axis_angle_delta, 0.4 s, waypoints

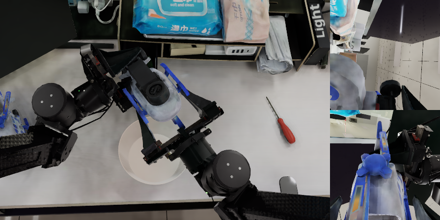R 330 -38 220, 84 53 13, -50 84 -22, 86. L 408 -4 232, 49 -84 23, 9 31 95, 67. Camera -5 -2 849, 45 -6 -89, -4 -100 5

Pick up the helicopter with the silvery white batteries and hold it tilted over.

right position: 0.1 0.2 0.1; rotation: 0.11 0.57 0.81 0.7; gripper: 4.6
left position: 0.0 0.0 0.0; gripper: 2.6
